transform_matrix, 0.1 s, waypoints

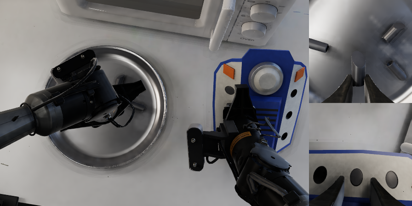R 263 -144 94, 54 11 -84, 81 19 55, 28. L 236 93 68, 9 5 -99, 60 -80 1, 13. Camera 83 -32 893, 22 4 -98, 18 -98 0
right matrix: -0.215 0.815 0.539 0.263 0.977 0.185 0.110 -0.144 -0.010 0.550 -0.835 0.094; gripper: 0.028
left matrix: 0.793 0.603 0.088 0.236 0.601 -0.798 0.052 0.093 0.102 0.011 -0.995 0.068; gripper: 0.013

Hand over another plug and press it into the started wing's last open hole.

right matrix: -0.230 0.821 0.522 0.257 0.973 0.199 0.116 -0.140 -0.008 0.535 -0.845 0.114; gripper: 0.030
left matrix: 0.898 0.435 0.067 0.230 0.438 -0.899 -0.024 0.097 0.049 0.050 -0.998 0.088; gripper: 0.007
